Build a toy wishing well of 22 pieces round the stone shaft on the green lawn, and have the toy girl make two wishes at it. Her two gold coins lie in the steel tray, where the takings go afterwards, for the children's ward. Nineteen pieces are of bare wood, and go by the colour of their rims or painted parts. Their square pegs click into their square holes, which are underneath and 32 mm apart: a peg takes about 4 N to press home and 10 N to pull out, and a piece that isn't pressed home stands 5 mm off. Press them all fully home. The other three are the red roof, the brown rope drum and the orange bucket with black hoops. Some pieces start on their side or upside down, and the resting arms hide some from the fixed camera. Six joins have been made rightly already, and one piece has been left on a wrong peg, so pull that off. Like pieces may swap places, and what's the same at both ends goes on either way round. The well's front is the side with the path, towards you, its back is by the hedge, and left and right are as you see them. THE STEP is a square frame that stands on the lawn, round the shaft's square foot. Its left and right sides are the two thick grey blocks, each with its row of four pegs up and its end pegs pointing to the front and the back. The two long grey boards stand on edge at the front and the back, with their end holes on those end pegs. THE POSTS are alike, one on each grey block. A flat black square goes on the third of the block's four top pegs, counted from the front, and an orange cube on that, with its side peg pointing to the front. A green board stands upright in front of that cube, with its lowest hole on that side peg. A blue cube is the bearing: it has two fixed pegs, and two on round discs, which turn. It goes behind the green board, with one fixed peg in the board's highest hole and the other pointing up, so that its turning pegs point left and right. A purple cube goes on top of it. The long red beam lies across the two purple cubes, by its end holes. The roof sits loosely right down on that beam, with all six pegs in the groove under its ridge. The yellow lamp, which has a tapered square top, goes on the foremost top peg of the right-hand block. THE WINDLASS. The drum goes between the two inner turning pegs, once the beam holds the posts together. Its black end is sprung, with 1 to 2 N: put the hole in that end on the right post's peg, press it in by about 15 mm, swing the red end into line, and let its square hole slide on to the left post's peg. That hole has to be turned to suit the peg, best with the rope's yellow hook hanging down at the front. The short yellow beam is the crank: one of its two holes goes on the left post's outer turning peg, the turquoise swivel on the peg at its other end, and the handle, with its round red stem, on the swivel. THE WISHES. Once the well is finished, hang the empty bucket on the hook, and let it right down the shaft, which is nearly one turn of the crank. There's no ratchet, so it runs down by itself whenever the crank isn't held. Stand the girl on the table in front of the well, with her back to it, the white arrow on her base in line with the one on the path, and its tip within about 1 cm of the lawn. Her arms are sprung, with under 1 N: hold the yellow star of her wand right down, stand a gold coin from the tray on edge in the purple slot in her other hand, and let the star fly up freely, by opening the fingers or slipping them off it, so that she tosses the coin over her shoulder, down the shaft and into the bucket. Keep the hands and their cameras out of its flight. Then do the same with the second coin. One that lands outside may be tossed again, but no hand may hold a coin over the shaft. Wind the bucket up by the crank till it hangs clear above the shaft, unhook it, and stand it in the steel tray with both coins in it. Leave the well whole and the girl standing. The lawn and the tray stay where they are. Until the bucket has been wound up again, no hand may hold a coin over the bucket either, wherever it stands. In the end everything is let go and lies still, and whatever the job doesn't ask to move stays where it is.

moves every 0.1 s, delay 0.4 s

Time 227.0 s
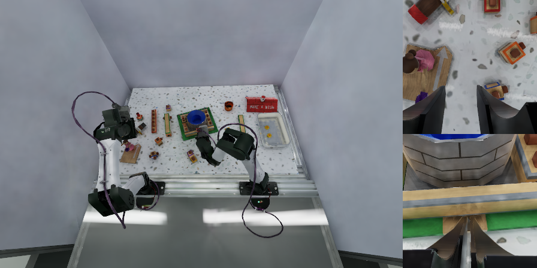C559 R493732387482519597598497518002 L405688365490576564599503513028

R496491503502501504500
R496491503502501504500
R496491503502501504500
R496492503501501503500
R498493502
R499496501
R501497500
R501497500
R501497500
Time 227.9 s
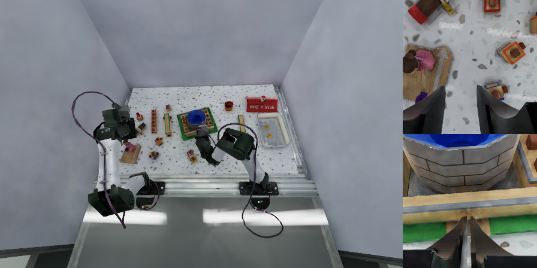C559 R492731388482517597598498518002 L405688365490576564599503513028

R501497500
R501498500
R501497500
R501497500
R501497500
R501498500
R501498500
R501498500
R501498500
R501498500
R501498500
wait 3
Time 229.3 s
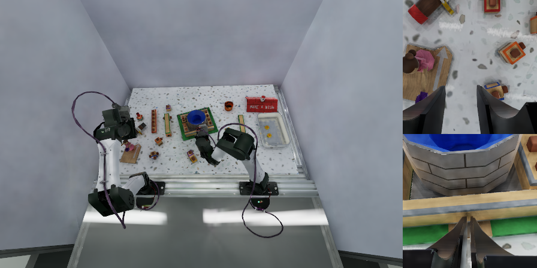C559 R491730388482517597598499518002 L405688365490576564599503513028

hold
R504501489
R507503479499499499500
R505503461494487494500
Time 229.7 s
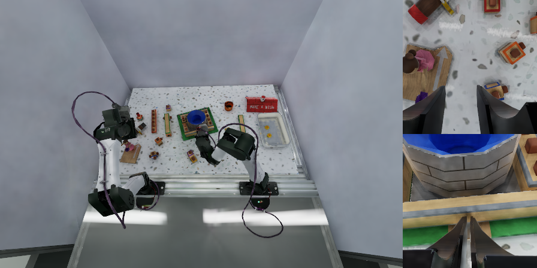C559 R492730388483517597598499518002 L405688365490576564599503513028

R505506448490475489500
R502497447488462488500
R497491449487453489500
R485494458490451492500
R476500465493452494500
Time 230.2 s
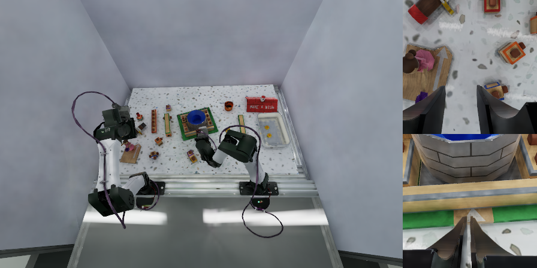C559 R492728382478519596597498523002 L405688365490576564599503513028

R463527480494462493500
R455546493495470492500
R458547511495480493500
R466537525497487495500
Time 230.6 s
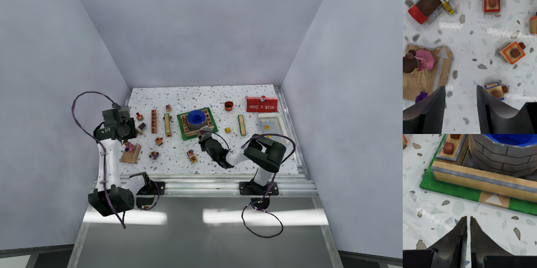C559 R490717371446524581583500556002 L405688365490576564599503513028

R480515531500493499500
R489505532502497500500
R496508517501497499500
R499514506500496497500
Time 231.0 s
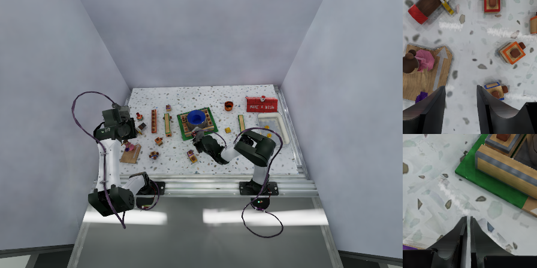C559 R479728370430534563567500574002 L405688365490576564599503513028

R500517499499496497500
R500517498499496497500
R500517498499496497500
R500516498499496497500
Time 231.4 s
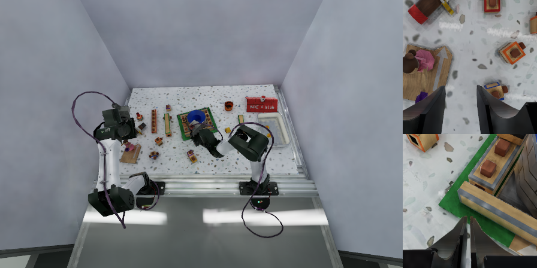C559 R476726380430531564567500574002 L405688365490576564599503513028

R500516499499497497500
R501515499499497497500
R501515499499497497500
R500515499499497497500
R500515499499497497500
R500515498499497497500
R500515498499496497500
R500515498499496497500
R500515498499496497500
R500515499499497497500
R501515499499497497500
R500513499499497498500
R500510499499497498500
R500509499
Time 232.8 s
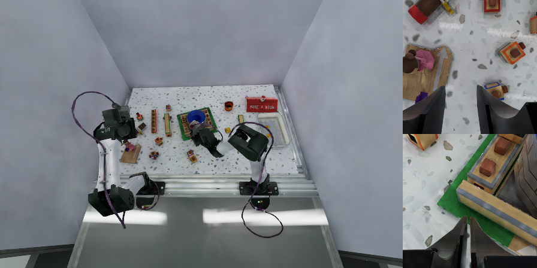C559 R476727380429531563567500574002 L405688365490576564599503513028

R500509499
R500509500
R500508500
R500508500
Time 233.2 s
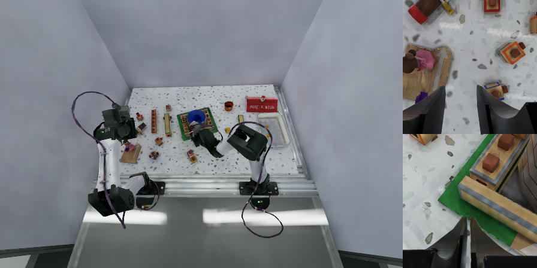C559 R476728380429533562566500575002 L405688365490576564599503513028

R500508500
R500508500
R500508500
R500507501
R500506501
R500505501
R501506501
R501506501
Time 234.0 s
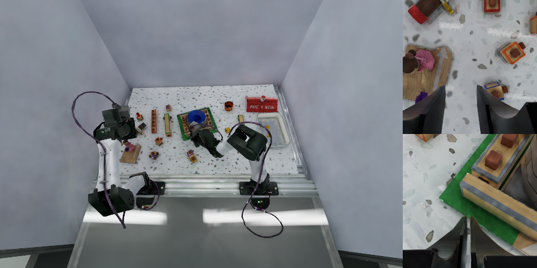C559 R476729379428533561565499576002 L405688365490576564599503513028

R501506501
R501506501
R501506501
R500504501
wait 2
R499498500
hold
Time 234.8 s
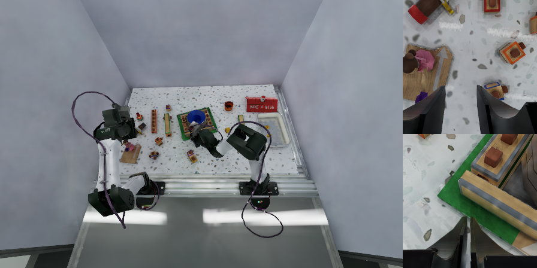C559 R476730379428534561565499576002 L405688365490576564599503513028

hold
R496499501
R493499501
R493499505
R495499508
R497500508
R498501506
R500502506
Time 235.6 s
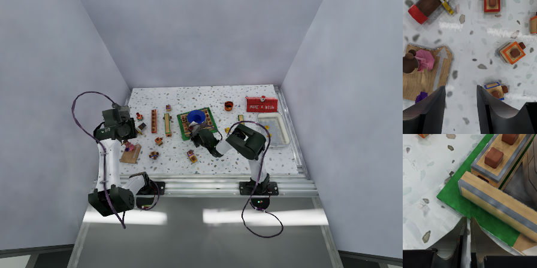C559 R475731380428534561564499577002 L405688365490576564599503513028

R500503505
R501498510501502500500
R502492515503504501500
R504486521506507502500
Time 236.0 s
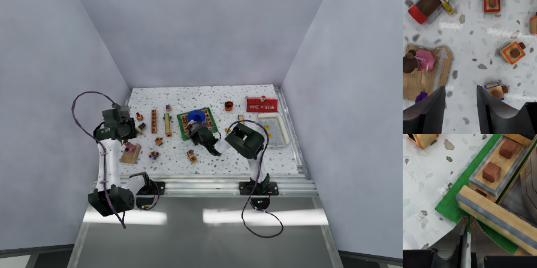C559 R473730383428533561564499577002 L405688365490576564599503513028

R506479528508509504500
R509473535510511505500
R511466541512514507500
R511466540512514507500
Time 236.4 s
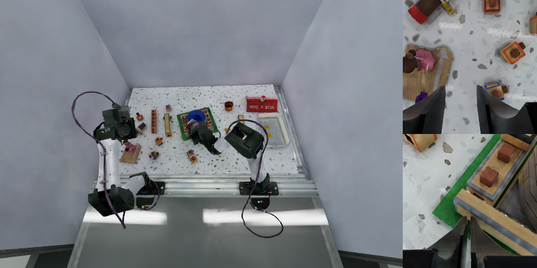C559 R473729384427533560564499577002 L405688365490576564599503513028

R511466538512514507500
R507478527509510504505
R503487516505506503505
R503494501502503501505
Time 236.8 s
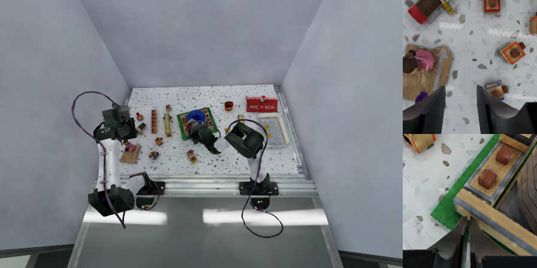C559 R473729384427533560564499577002 L405688365490576564599503513028

R503501487499500500500
R503501488
R505502490
R502499494
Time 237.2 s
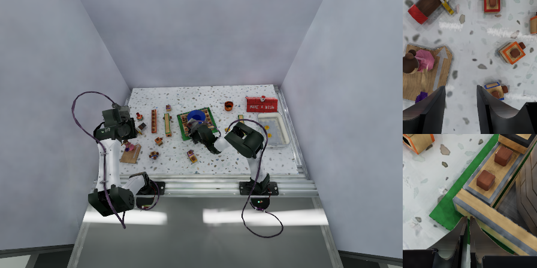C559 R473729385427533560564499577002 L405688365490576564599503513028

R501497498
R501497498
R501497498
R501497498
R501497498
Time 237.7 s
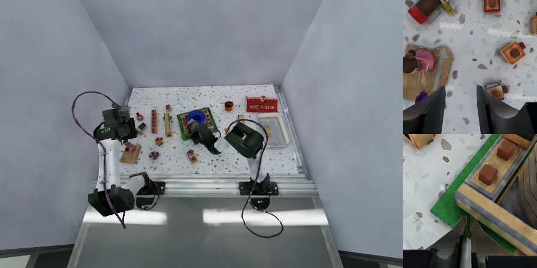C559 R473730384427534560563499577003 L405688365490576564599503513028

R501497498
R501497498
R501497498
R501498498
R501497499
R500496500
R499495500
R499495500
R499495500
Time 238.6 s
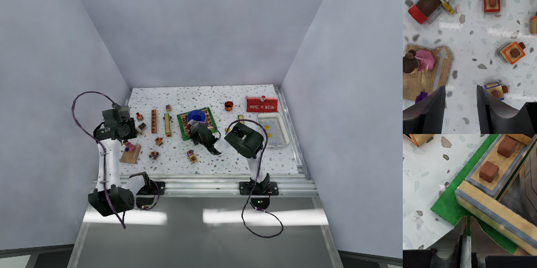C559 R474731383428534560564499577003 L405688365490576564599503513028

R500495500
R500495501
R500495500
R500495500
R500496500
R500496501
R500496500
R500496500
R500496500
R500496500
R500496500
R500496501
R500497501
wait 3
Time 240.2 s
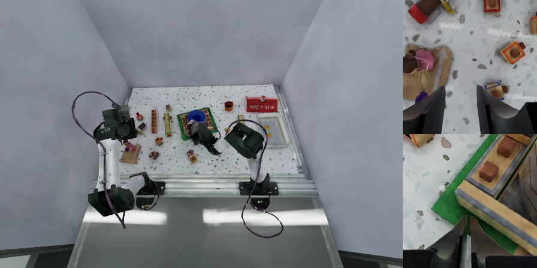C559 R474730383428534561564499577003 L405688365490576564599503513028

R507501492499502499500
R514503483499505499500
R528500480497510496500
R537495483495514494500
R545470510497522496500
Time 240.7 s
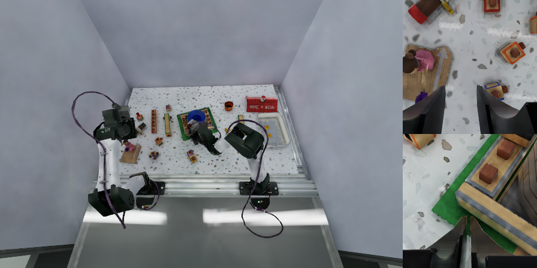C559 R474730383428534561564499577003 L405688365490576564599503513028

R553453533499528498500
R562459540502534503500
R571472540504537506500
R559510517503529505500
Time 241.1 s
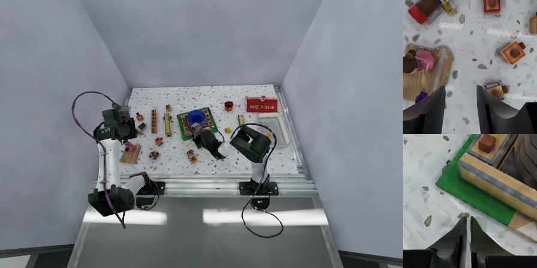C559 R481727377433536565570499572003 L405688365490576564599503513028

R548542496501520503500
R533557495497511498500
R521556505496507495500
R510536518496505496500
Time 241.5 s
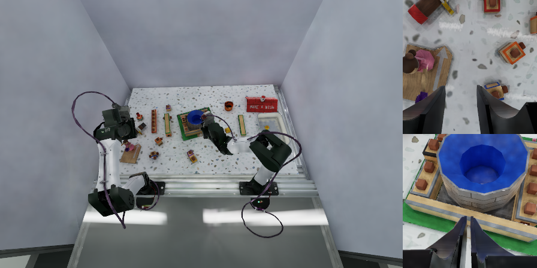C559 R497711387453527584588502548003 L405688365490576564599503513028

R506523524497504496500
R502511520499503498500
R496504515
R496507507
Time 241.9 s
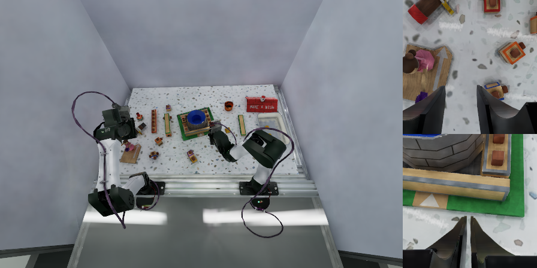C559 R508726384464531588593501537003 L405688365490576564599503513028

R497508504498499498500
R497509504498499498500
R497509504498499498500
R497509504498499498500
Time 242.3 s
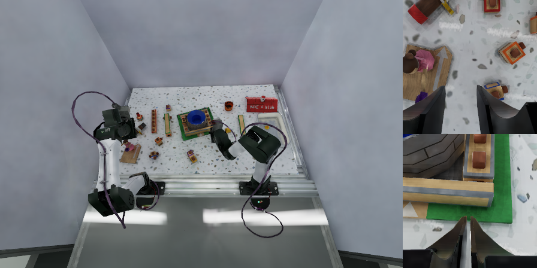C559 R510728389469532589594501533003 L405688365490576564599503513028

R497509504498499498500
R497509504498499498500
R497508503498498498500
R498505502
R499503501
R500502501
R501503500
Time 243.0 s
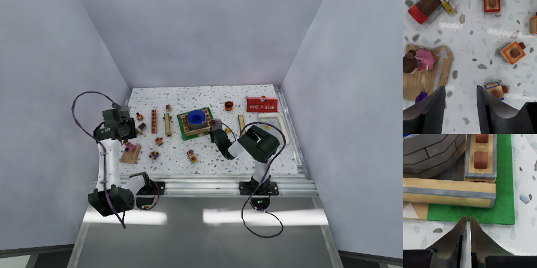C559 R509729390468532589594500533003 L405688365490576564599503513028

R501503500
R501503500
R501503500
R502503500
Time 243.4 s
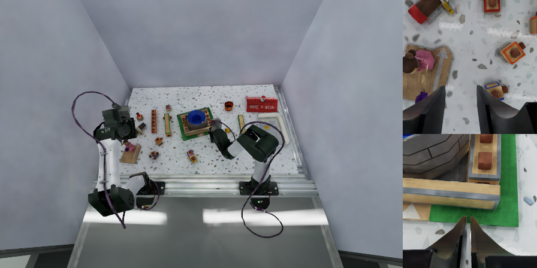C559 R508730390467533589594501535003 L405688365490576564599503513028

R502503500
R501503500
R502503500
R501503500
R501503500
R502503500
R502503500
R502503500
R502503500
R502503500
R501503500
R501503500
R501503500
R501503500
R501503500
R501502500
R501502499
R501502500
R499502502
R497503504501500499500
R497504505
R498505505500500499500
R498500506
R497495508
R498496508
R498498506
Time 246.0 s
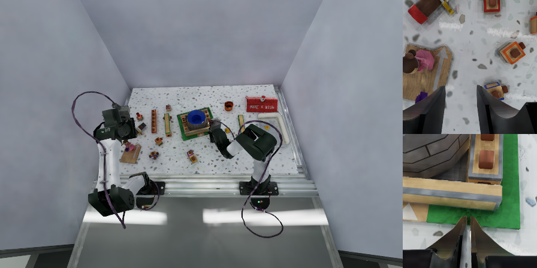C559 R508732391468535588594499535003 L405688365490576564599503513028

R498495508502501501500
R497489511503501502500
R497484513505502504500
R497477517507503506500
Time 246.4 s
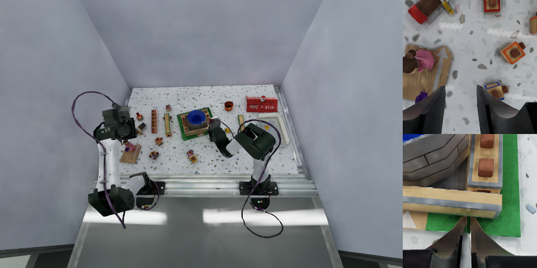C559 R507731393468534588594500535003 L405688365490576564599503513028

R497471520510503507500
R496464523512504509500
R496467520511504508500
R496467520511504508500
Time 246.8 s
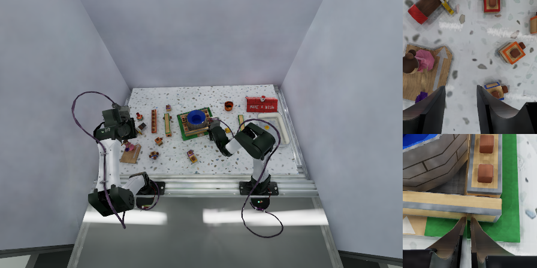C559 R507731394468534589594500534003 L405688365490576564599503513028

R497477515508503506500
R498487509505502503500
R500494499502500502500
R502502488499499500500
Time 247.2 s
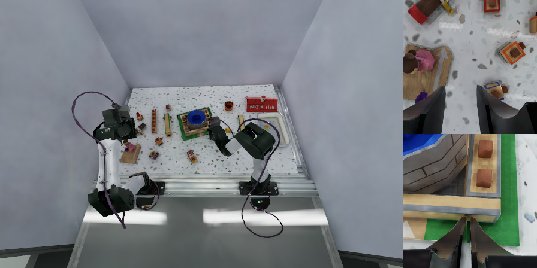C559 R507730395468533589594500534003 L405688365490576564599503513028

R502502488
R503502489
R501499494
R499496498
R498495498
R498495499
R498495499
R498495498
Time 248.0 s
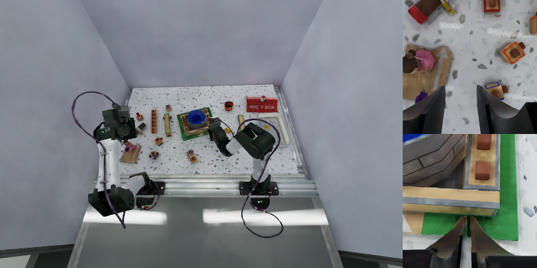C559 R508732394468534588594499534003 L405688365490576564599503513028

R498495499
R498495499
R498495499
R498495499
R498495499
R498495499
R498495499
R499496499
R499498499
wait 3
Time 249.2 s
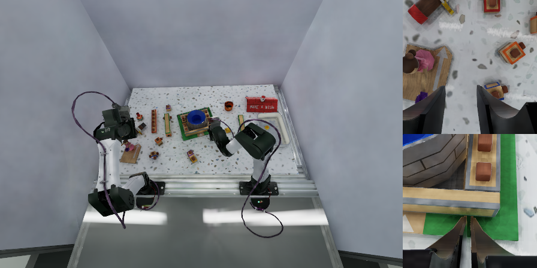C559 R508731394468534588594500534003 L405688365490576564599503513028

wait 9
R505505488498500499500 L500512495495491498500
R509509476496499498500 L499525491489482495500
R517511473490496495500 L502536487484471495511
R524509478486494493500 L502544483481462497511
R526497495484494495500 L504543482483458503508
